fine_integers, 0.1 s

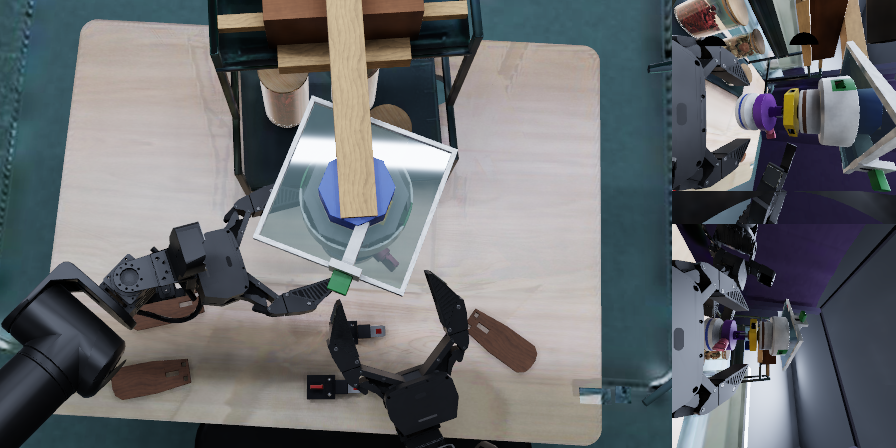R 297 11 276, 88 36 32, 37 -93 2, 101. L 356 69 198, 37 -90 -24, -93 -38 0, 100. Camera 167 53 1206, 20 1 -98, 6 -100 0
29737,1069,27583,-16460,-3445,-22936,10060,35633,6895,19750,16952,-11418,13320,10026

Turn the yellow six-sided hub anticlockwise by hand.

31397,2517,27343,-16607,-2386,-23848,10022,34788,8901,20746,16868,-11436,13417,9972
